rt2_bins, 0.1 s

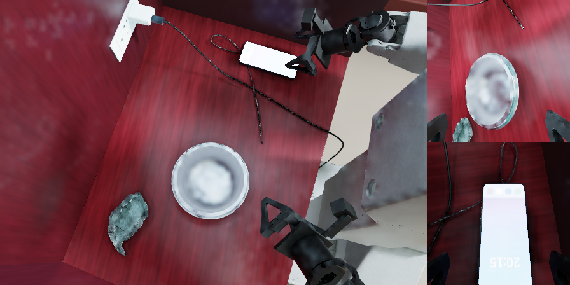R 290 -310 91, 73 -4 -68, -5 -100 -1, 88. L 251 119 184, 49 -62 -62, -72 11 -68, 89. Camera 355 227 835, 9 -30 -95, -96 -27 0

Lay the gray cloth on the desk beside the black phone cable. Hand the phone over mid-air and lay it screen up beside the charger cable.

0 128 128 130 128 128 128 0 128 128 128 128 128 128 0
